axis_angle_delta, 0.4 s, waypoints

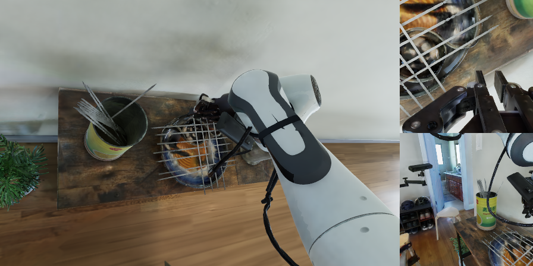R 650 -151 177, 14 31 -94, 36 87 33, 19. Camera 447 197 769, 20 -51 -84, -12 -86 49

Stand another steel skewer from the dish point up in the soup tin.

position: 2.2 -5.7 -7.7; rotation: -0.62 0.04 0.79 31.9; gripper: 1.9
